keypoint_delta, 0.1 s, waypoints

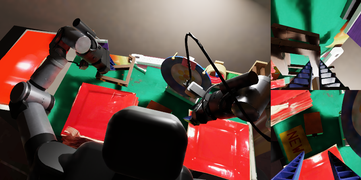R 205 694 367, -42 85 33, 62 0 78, 60. L -101 758 643, 40 88 23, -8 -22 97, 15. Camera 843, 0 83 56, 100 0 0

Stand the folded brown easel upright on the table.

R498500499505500507500499499 L515488489506493506494495538
